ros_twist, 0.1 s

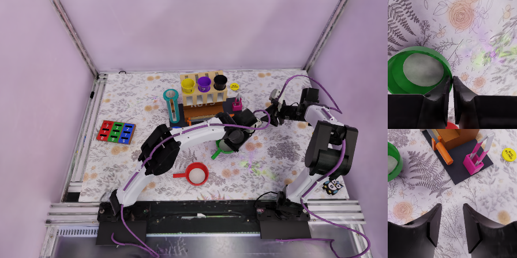R 381 -271 123, 42 80 -43, 90 -40 14, 35. L 252 -145 66, 20 -36 -91, -77 -63 8, 4. Camera -180 15 967, 50 2 -86, 0 -100 -2

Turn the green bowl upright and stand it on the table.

right_twist: {linear: {x: 0.012, y: -0.002, z: 0.012}, angular: {x: -0.03, y: -0.09, z: 0.02}}
right_gripper: {position: 0.034}
left_twist: {linear: {x: -0.006, y: 0.010, z: -0.033}, angular: {x: 0.03, y: 0.02, z: 0.02}}
left_gripper: {position: 0.000}
